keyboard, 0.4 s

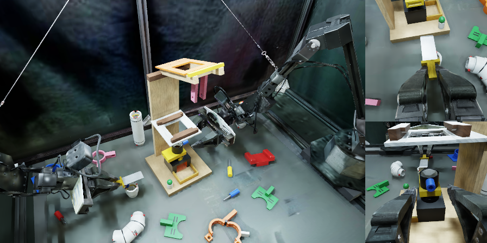R 27 533 508, -84 3 -54, -54 1 84, 44. L -171 562 377, 78 52 36, 42 1 -91, 10. Camera 633, 1 67 74, 100 -1 0

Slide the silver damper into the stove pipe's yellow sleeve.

L> d33 r7 w17 q4 l2 x10
